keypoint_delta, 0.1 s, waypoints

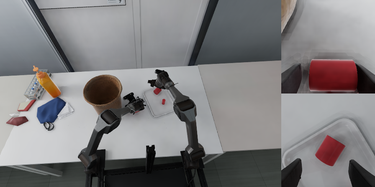R 109 947 706, -5 93 37, 97 12 -19, 64. L -98 1038 596, -30 82 48, 84 0 54, 70. Camera 1057, -2 83 56, 100 3 0

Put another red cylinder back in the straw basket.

R500500499491499504509501500 L501500500463500478533500522
